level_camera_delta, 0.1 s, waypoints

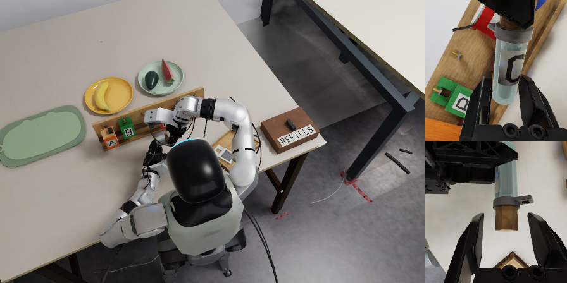R -140 980 634, -35 94 -1, 0 2 100, 42. L -193 1016 635, 5 7 100, 50 86 -9, 24. Camera 1104, 0 84 54, 100 -1 0

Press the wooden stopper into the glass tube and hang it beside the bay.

R499500500500501500504 L501500500500500500476
